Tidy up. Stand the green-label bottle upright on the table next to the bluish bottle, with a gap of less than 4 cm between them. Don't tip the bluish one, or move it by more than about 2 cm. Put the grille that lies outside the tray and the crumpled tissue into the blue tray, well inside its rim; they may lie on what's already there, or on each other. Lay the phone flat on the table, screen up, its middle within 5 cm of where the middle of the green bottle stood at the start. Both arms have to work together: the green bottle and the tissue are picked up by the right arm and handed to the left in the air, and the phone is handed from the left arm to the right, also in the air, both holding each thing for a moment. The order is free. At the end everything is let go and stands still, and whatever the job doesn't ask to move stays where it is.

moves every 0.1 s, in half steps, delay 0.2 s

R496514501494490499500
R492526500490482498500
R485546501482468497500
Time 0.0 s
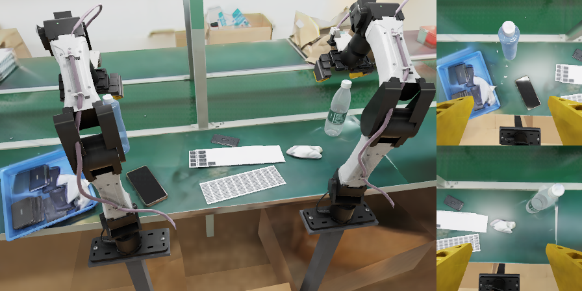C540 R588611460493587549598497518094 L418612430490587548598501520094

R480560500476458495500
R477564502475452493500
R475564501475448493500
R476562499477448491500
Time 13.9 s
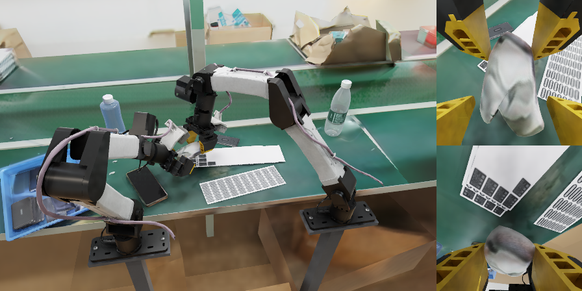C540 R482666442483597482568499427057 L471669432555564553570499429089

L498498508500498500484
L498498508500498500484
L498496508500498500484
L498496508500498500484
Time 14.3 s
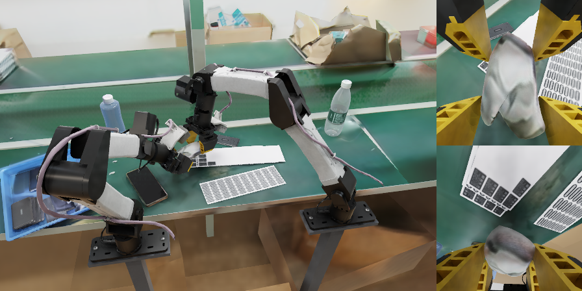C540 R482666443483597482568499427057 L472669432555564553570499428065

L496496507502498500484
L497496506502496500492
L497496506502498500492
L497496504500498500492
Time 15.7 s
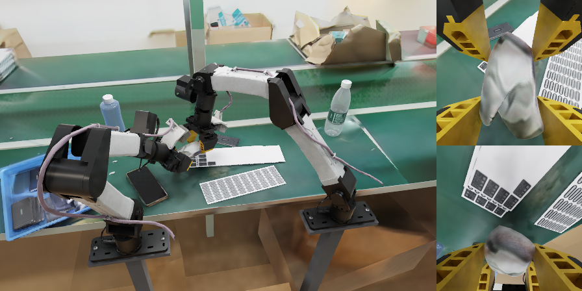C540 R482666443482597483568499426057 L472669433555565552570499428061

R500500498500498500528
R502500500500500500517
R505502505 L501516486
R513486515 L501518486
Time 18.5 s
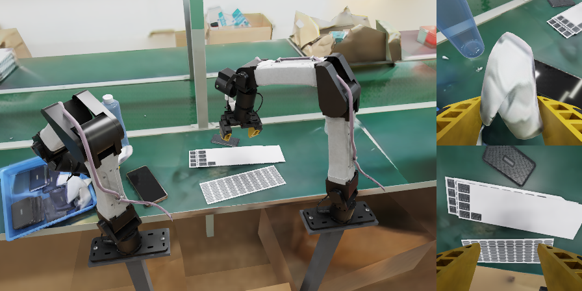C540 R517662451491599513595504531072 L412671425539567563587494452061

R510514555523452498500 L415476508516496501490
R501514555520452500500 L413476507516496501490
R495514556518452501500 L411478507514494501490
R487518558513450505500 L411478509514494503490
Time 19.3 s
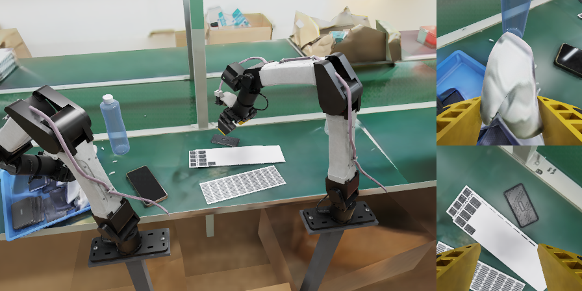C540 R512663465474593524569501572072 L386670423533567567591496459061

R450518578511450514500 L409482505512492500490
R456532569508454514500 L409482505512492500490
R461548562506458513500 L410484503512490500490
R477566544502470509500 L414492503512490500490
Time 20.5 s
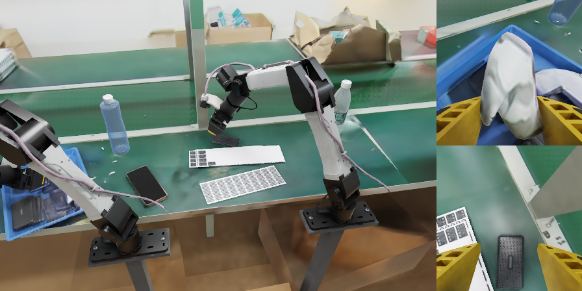C540 R496674482451585516527497596072 L355676420525567570596496471061

R521544508493506495500 L484506511512498500490
R520542510493506495500 L490508510513498498490
R520542510493506495500 L492514509511498496490
R519536508495506495500 L496514507511498496490
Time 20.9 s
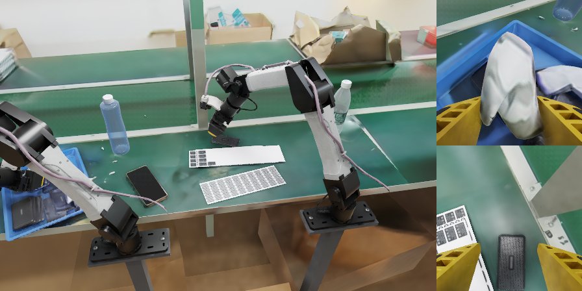C540 R496674482451586516527498596072 L353678420523567571596498471061

R513522505496504497500 L498516508511498494490
R506508501 L501510506511498494490
L503508507509498494490
L503504507511498494490
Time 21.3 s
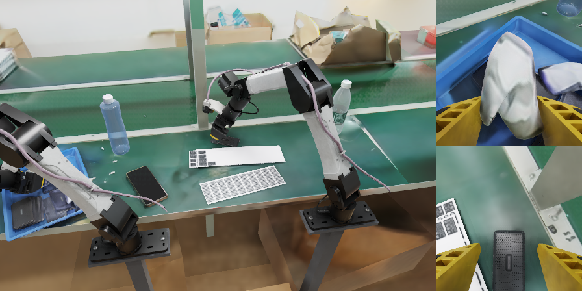C540 R499680483453587514529500596072 L352680420522567571596499471061

L501502506511498494490
L503500507509498494490
L501500506509498494490
L501500506509498494490
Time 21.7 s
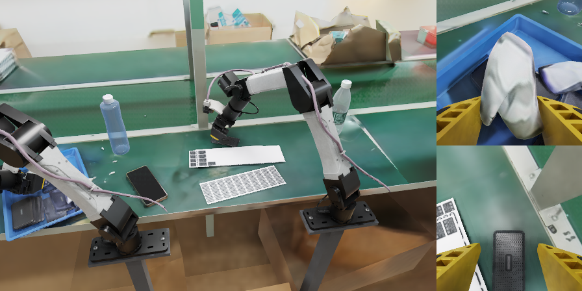C540 R499680483453587514529500596072 L352681420522567571596499471061

L501500504507500495490
L499498504
L497496504
L496496501
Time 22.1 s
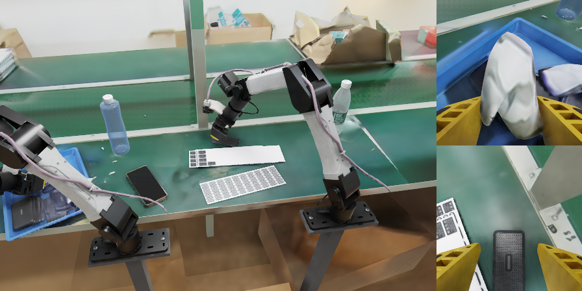C540 R499680483453587514529500596072 L353682421523564574596498472061

L496496501
L496496501
R504508501 L496496501500500502517
R507516497 L496494501500500502518
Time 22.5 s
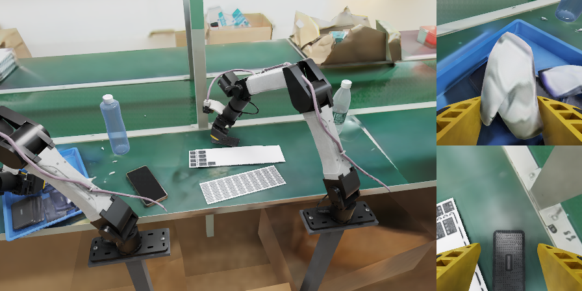C540 R499680483453587514529500596072 L353682421524562574596497472061

R509524496 L498494500500500502512
R509524496 L498496500
R507524497 L500482500
R504524499 L500468500
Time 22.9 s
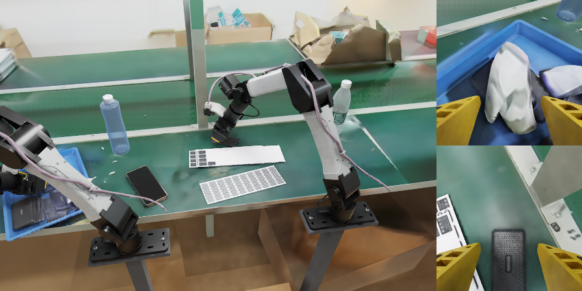C540 R500683483453587515530500596072 L352681421523562574596498471077

R502526498 L498448500
R501528496 L496430501
R501526496 L494418501500500508500
R500526498 L491408502502500513500
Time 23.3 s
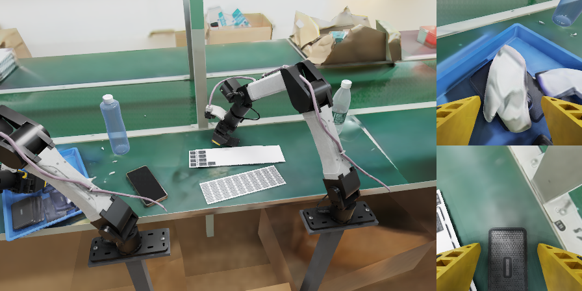C540 R501686483453587515530500595072 L353679421526562574596494472077

R500518498 L489414502501500515500
R501514496 L492426500502500513500
R503514494 L496448499502500511500
R503514494 L498462500500500510500
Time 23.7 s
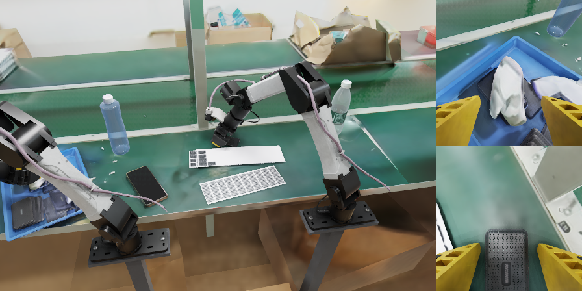C540 R500688483453587516530499595072 L352670421526562574596494472077

R503514494498500498492 L498466500500500510500
R503516494498500498492 L498466500500500510500
R503516494498500498484 L498466500500500510500
R505514495497500495486 L498466500500500510500
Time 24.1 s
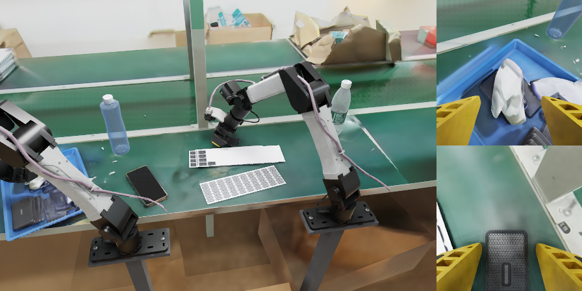C540 R500688483452586516530499595067 L352669421526562574596494472077

R505514493497500495484 L498470500500500508500
R507512495497500495484 L500484498
R507512495497500495484
R505512495499500496492 L502504498
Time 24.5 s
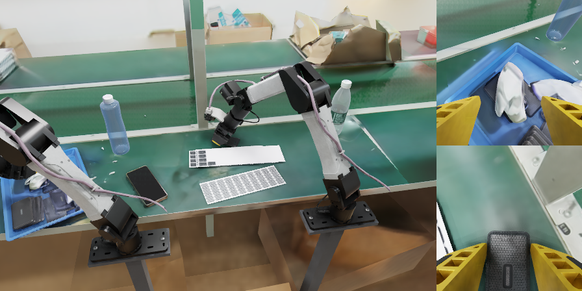C540 R500688483451586516530499595054 L352664421523562575596499471077

R504498499499500496492 L502504498
R506484499497500495492 L502504498
R506458501 L502504498
R503434505
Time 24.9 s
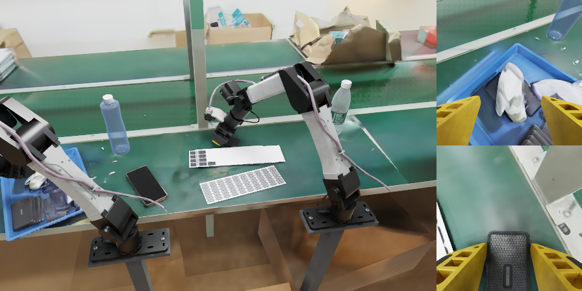C540 R500688483452586515530500596054 L352664421523563574596499471077

R498408508
R493380515509502506490
R469368510514510511490
R444358505521518516490
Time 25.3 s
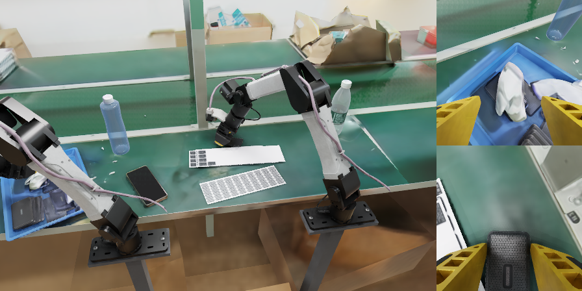C540 R503687479459591508530505595054 L352664421523563574596499471077

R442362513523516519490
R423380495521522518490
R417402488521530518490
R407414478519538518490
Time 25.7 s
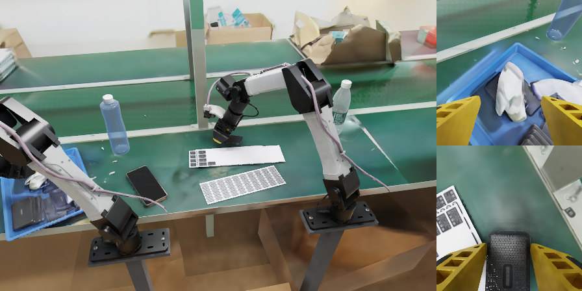C540 R501682477462592510536504593054 L352664421523563574596499471077

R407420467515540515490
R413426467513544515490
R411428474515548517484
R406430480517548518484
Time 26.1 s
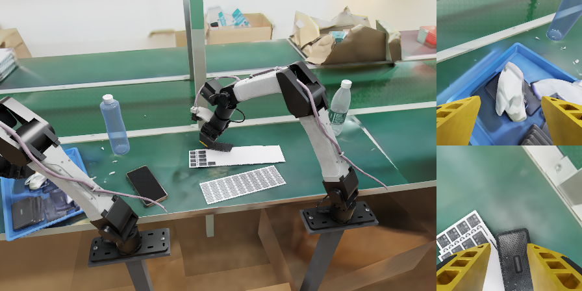C540 R490681469464592518548501588045 L352664421523563574596499471077

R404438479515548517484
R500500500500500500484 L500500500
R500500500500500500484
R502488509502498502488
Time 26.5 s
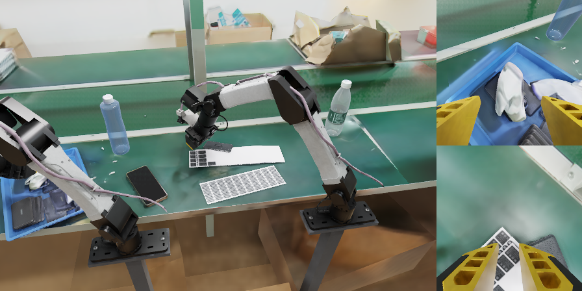C540 R479680462468591528563498578021 L352664421523563574596499471077

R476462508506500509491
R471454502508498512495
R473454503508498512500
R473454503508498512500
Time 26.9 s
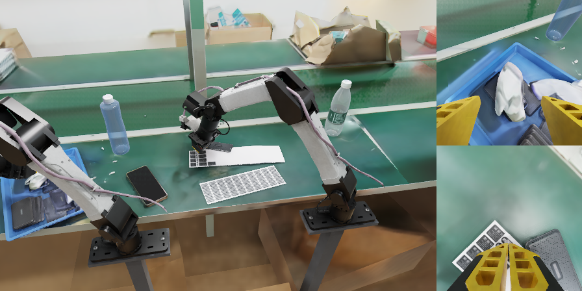C540 R483685463473593525563497578000 L352664421523563574596498471077

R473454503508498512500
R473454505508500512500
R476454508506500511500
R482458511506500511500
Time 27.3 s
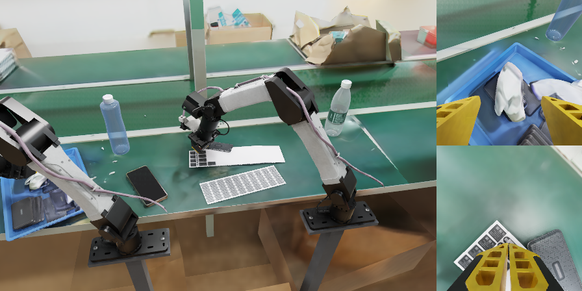C540 R482685462473593525562497578000 L352664421523563574596498471077

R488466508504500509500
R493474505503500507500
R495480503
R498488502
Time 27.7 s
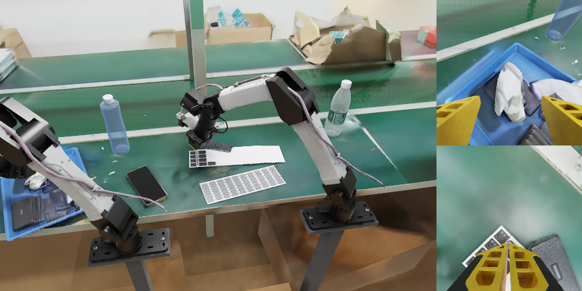C540 R480681463469591527562498578000 L352664421523563574596498471077

R498494502
hold
hold
hold
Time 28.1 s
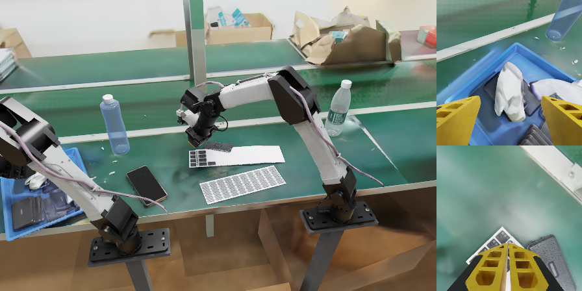C540 R479679463468591528562498578000 L352664421523563574596498471077

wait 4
R504484501
R504464499
R505442497
R502426498
R504422501502500502540
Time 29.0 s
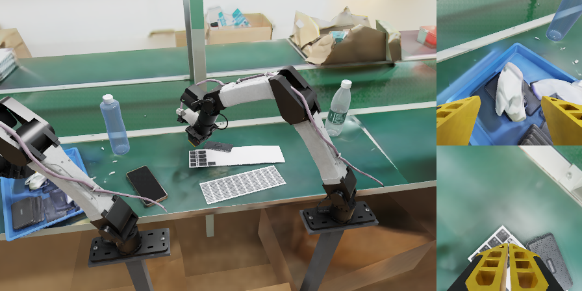C540 R480677463469591527562498578000 L352664421523563574596499471077

R508426502501498504540
R523446507502490511540
R535462507503482515535
R553488510503476517525
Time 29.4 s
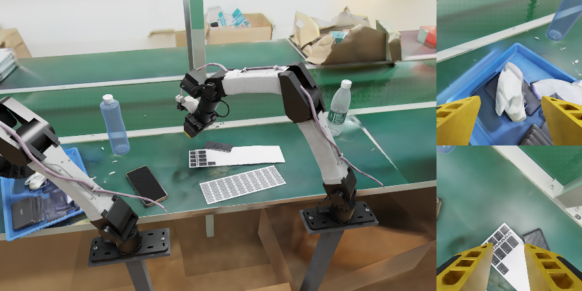C540 R480664463466590528562499578043 L352664421523563574596499471077

R564518506499472514508
R564540498496468511500
R562546494494466511500
R559542491495464515500
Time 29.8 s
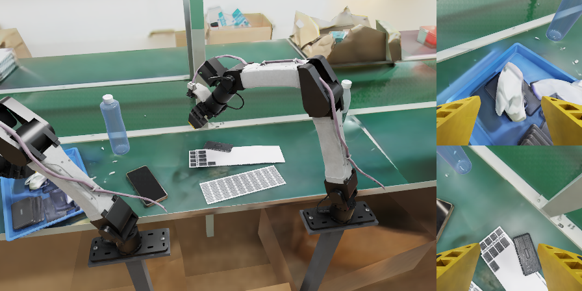C540 R485656467452582531557502582073 L352664421523563574596499471077

R557534491495462517500
R555536488494462519500
R551538488494462521500
R544550482492466519500
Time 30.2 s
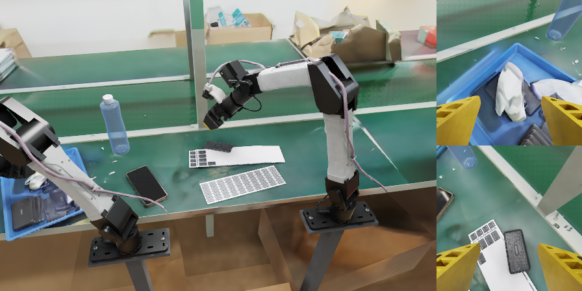C540 R496659471439576524544508589073 L352664421523563574596499471077

R537558479491468517500
R523566476490474510500
R515572474491478506500
R511574474490484500500
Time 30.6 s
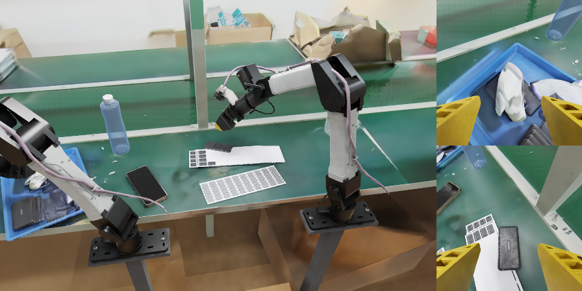C540 R502662473429568516532511594073 L352664421523563574596499471077

R513586474485490495500
R513586476485494493500
R514584478487494493500
R514582478485496493500
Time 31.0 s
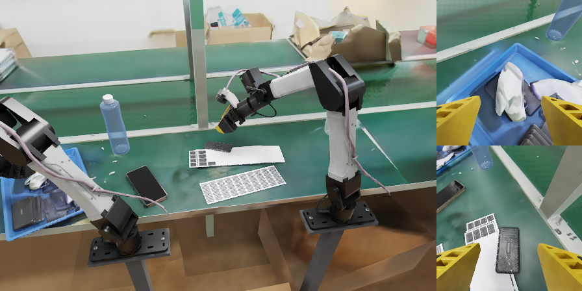C540 R502664473425565513526511596073 L352664421523563574596499471077

R514578478485496493500
R516578479485496493500
R516578479485496493500
R516578479485496491500
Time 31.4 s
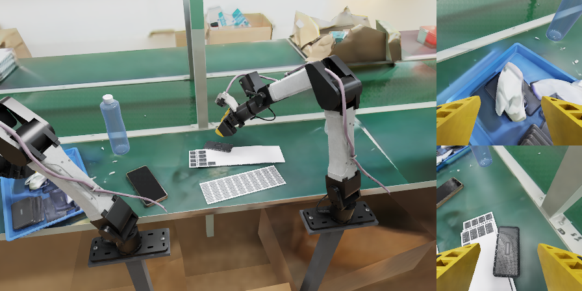C540 R502668473425564513525511596073 L352664421523563574596499471077

R517574477487496491500
R517568477487496491500
R517562477487496491500
R516562479487498491500
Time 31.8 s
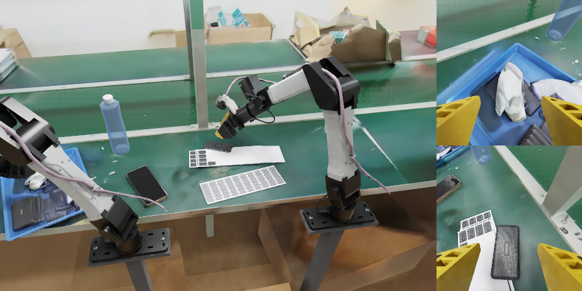C540 R501670473425565512525511596073 L352664421523563574596499471077

R516562479487498493500
R517562477487498493500
R514552480487498493500
R508526489493498496500
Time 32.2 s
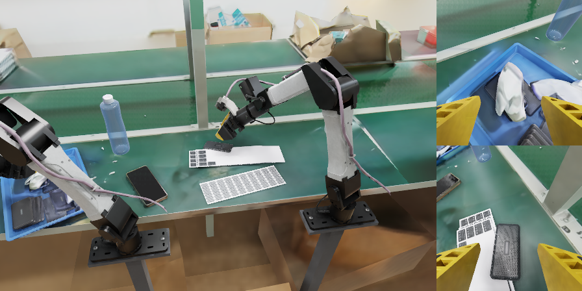C540 R502671473425565512525511596073 L352664421523563574596499471077

R503504496
hold
hold
hold
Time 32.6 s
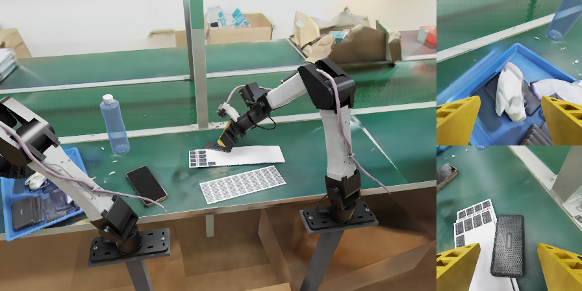C540 R503678471427567508525516596073 L352664421523563574596499471077

hold
hold
hold
hold
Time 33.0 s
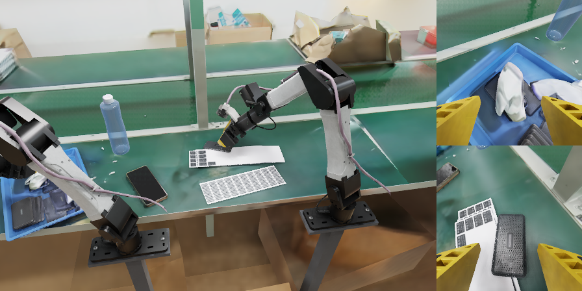C540 R504678470427567507524516596073 L352664421523563574596499471077

R503504496500502498500
R505510493501504494500
R506514489501506494500
R506512491504508493500
R502502498505508495500
R498492502507506497500
R493494503506504499500
